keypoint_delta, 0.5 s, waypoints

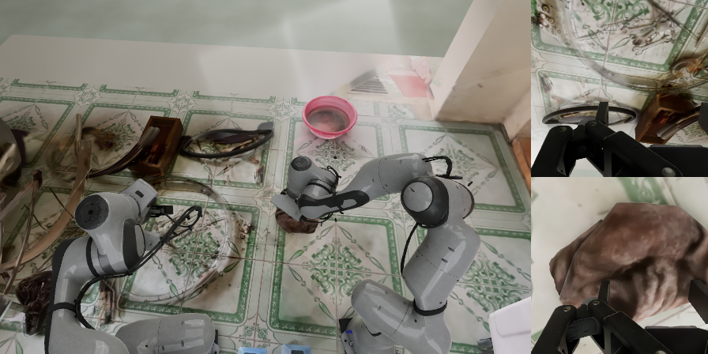R 95 1191 626, -2 100 0, -77 -1 63, 80. L -367 849 449, -2 88 47, -100 1 -7, 88. Camera 1241, -2 83 56, 100 2 0

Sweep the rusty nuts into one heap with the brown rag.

R508359474511500496495502505 L500500500496500500505500500
